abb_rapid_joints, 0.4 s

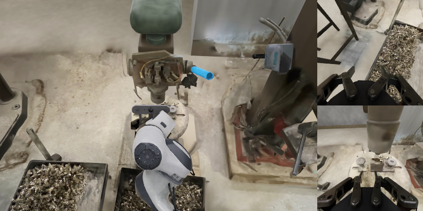R joints -44 -46 64 -117 4 132 48, 539 -202 520, 72 -32 -61, -40 -92 0, 39. L joints 6 -65 6 -163 1 125 7, 342 535 372, 45 -1 -89, 3 -100 2, 88. Camera 15 -9 1259, 60 -26 -76, -40 -92 0
T_ROB_R: MoveAbsJ [-43.7,-45.7,64.3,-116.7,4.4,132.3,48.4], vmax, fine, tool0;
T_ROB_R: g_MoveTo 39.5;
T_ROB_L: MoveAbsJ [5.5,-64.6,5.8,-163.2,1.3,124.7,6.9], vmax, fine, tool0;
T_ROB_L: g_MoveTo 87.8;

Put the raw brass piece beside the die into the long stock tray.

T_ROB_R: MoveAbsJ [-45.6,-44.7,65.8,-116.0,4.4,133.2,48.1], vmax, fine, tool0;
T_ROB_R: g_MoveTo 0.0;
